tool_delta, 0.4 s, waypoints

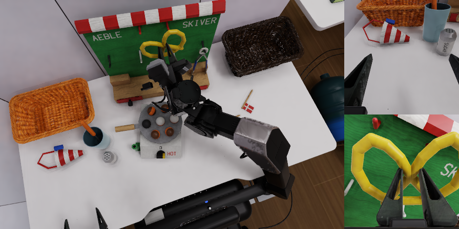R -22 530 348, -25 -16 96, 89 -42 17, 17. L -281 735 -129, -35 3 94, 94 4 35, 92. Camera 845, 0 96 27, 100 0 0

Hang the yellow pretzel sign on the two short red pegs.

R512489498494501532483
